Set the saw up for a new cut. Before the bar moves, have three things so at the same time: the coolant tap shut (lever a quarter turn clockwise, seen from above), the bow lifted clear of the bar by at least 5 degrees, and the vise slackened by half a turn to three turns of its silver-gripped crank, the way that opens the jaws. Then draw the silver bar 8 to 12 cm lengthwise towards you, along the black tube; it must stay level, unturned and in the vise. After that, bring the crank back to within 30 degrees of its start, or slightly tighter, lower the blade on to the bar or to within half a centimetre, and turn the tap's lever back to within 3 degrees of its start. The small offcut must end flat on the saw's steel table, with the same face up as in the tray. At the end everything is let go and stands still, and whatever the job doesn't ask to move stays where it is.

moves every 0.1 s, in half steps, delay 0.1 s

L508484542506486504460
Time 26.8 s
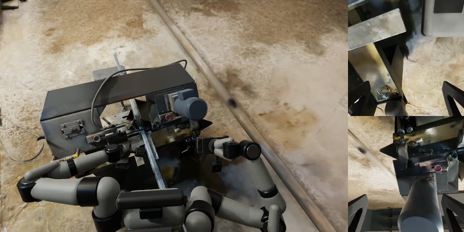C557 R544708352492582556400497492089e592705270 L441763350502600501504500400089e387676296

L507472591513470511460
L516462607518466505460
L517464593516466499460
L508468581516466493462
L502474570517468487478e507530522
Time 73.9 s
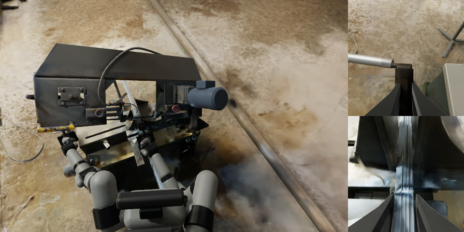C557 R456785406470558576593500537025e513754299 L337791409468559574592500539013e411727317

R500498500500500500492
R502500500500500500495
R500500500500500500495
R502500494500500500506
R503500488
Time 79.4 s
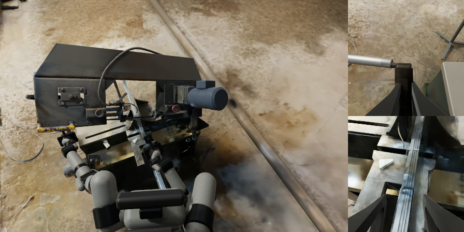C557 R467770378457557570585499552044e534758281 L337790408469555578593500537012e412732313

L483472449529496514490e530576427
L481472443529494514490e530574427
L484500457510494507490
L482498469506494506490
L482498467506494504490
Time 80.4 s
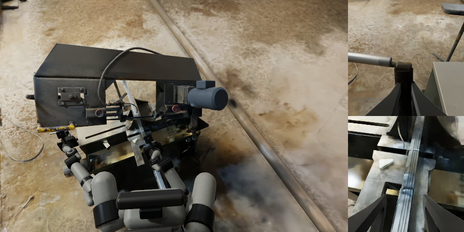C557 R467770378457557570585499553044e534758281 L340784402466533588593499537012e419746301

L486506471502494502490
L488506469500494502490
L488504469502494502490
L488506471
L488508471
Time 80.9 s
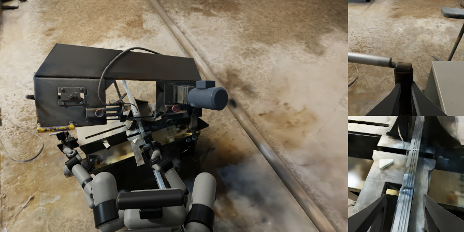C557 R467770378457557570585499553044e534758281 L340783401465530589593499537012e420747299

L490508469500494502490
L490508471
L487510473
L487510475
L487510477
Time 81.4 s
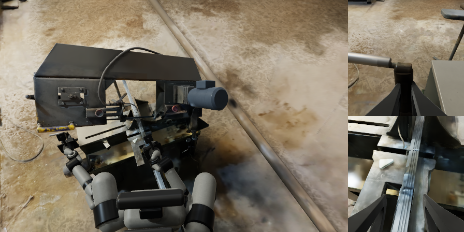C557 R467770378457557570585499553044e534758281 L341783400464529589593499538012e421748298

L500500500500500500490
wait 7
L500500500500500500521
L500500498500500500521
L500500500500500500517
hold
hold
hold
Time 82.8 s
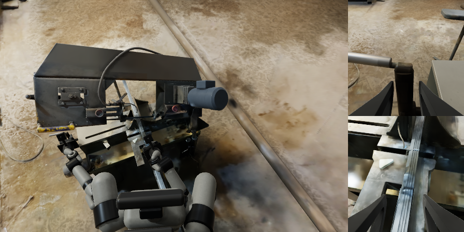C557 R467770378457557570585499553044e534758281 L340783400464529589593500538031e421749297

hold
L507496484498502502513
L512490469498502502513
L501490472481514525508
L497496490464526544500
L486488501457532556500
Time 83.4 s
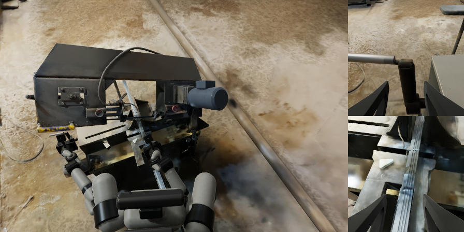C557 R467770378457557570585499553044e534758281 L341781396466532588594512532043e420750292

L478476503459532558500
L480476505459532558500
L482480505459532556500
L480484503459532556500
L478484503457532556500
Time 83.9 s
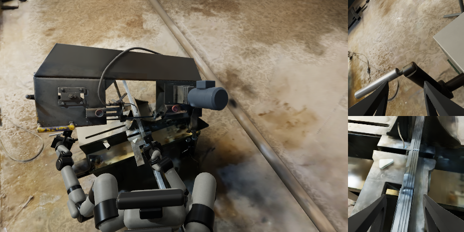C557 R467770378457557570585499553044e534758281 L337778397469548582578562493044e405743286

L478482505457532556500
L478478505459532556500
L474474505459532556500
L474474505459530558500
L480482503476518535500
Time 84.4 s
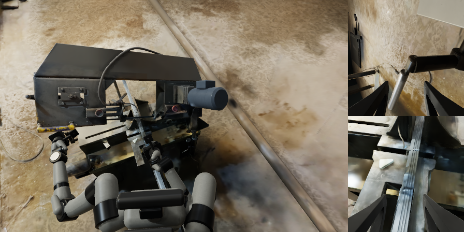C557 R467770378457557570585499553044e534758281 L333775397465561571533579449044e393731285

L490488501493506510500e486476505
L492498498e492488502
L496500500
L494498500
L498496502
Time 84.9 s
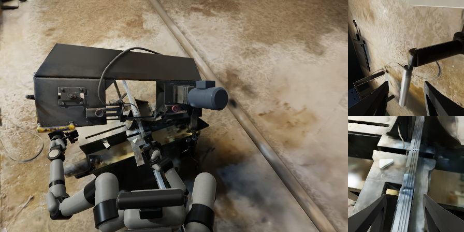C557 R467770378457557570585499553044e534758281 L332774397463562569522578441044e390726286

hold
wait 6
L491512512498496502500
L483524521496494502500
L484520531
L492514534
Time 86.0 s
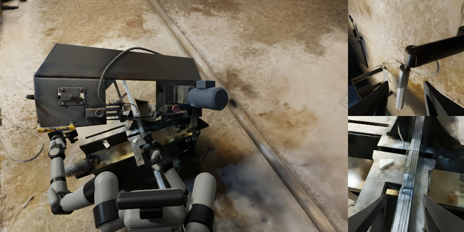C557 R467770378457557570585499553044e534758281 L328777399460564566523577440044e391725291

L501502524502502498495
L507498514502502498495
L506500506500502500491
L508502504500502500491
L506504502500502498491
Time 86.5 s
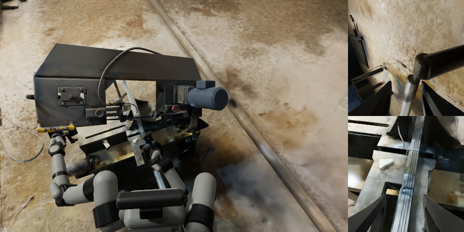C557 R467770378457557570585499553044e534758281 L327778402460563566523577441036e393723298

L506504502500502498491
L504504502500502500491
L502500500500500500491
L500498500500500500491
L500500500500500500492
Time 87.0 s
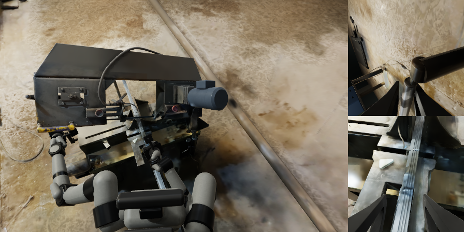C557 R467770378457557570585499553044e534758281 L327779402460563567523577441016e393723298

L500500500500500500493
L500498502500500500495
L500498500500500500495
L500498500500500500505
L496502496
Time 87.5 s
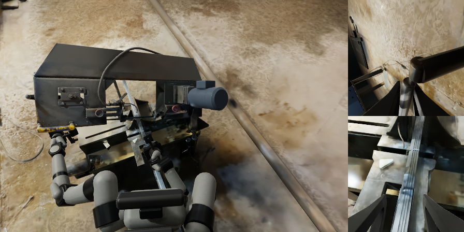C557 R467770378457557570585499553044e534758281 L327779402460563567523577441015e393724297

L501502482496500498500
L505500472494500498500
L510500462492500496500
L510504454490500495500
L513514447492500496500
L513524443
